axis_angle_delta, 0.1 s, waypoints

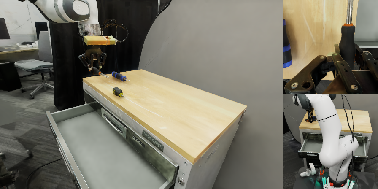R 609 306 64, 6 -3 -100, -100 -3 -6, 30. Camera 320 -367 265, 62 67 -41, 75 -65 7

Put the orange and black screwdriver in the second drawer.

position: -6.4 -1.2 -0.1; rotation: 1.00 -0.01 0.06 1.7; gripper: 0.0
